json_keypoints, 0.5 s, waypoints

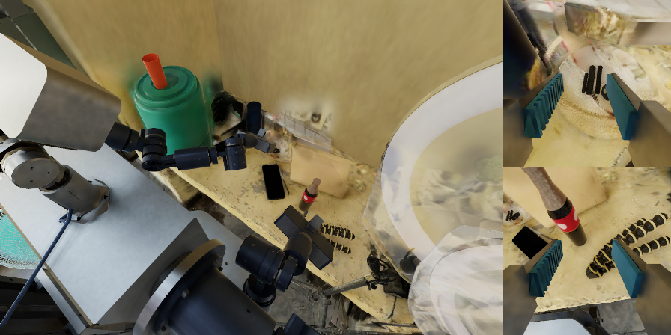R 346 -285 752, 72 4 -69, -13 -97 -20, 46. L 611 67 626, 72 1 -69, 9 -99 7, 38. Camera 38 -279 1427, 43 33 -84, 60 -80 0
{"right": {"points": [259.0, -290.3, 834.7, 350.0, -252.9, 758.4, 341.3, -317.5, 745.4]}, "left": {"points": [524.6, 65.0, 709.1, 613.6, 37.9, 628.0, 608.6, 95.2, 623.8]}}

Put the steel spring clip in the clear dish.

{"right": {"points": [259.0, -290.5, 834.7, 349.9, -253.7, 758.3, 341.5, -317.0, 745.5]}, "left": {"points": [517.8, 57.9, 733.9, 601.3, 43.4, 644.2, 582.8, 97.5, 636.8]}}
